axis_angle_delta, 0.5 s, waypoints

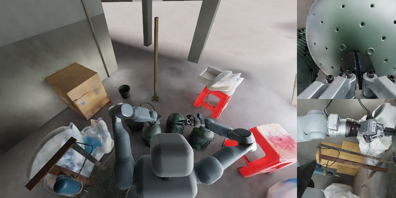R 430 -183 507, 4 100 3, 26 2 -96, 101. L 470 49 342, 13 0 -99, -96 -26 -13, 3. Camera -110 78 1475, 66 0 -75, -2 -100 -2

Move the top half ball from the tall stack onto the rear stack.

right position: -0.1 0.0 0.1; rotation: -0.68 0.44 -0.59 0.2; gripper: 10.1
left position: -0.2 0.2 -0.2; rotation: 0.08 0.91 -0.40 0.3; gripper: 1.5
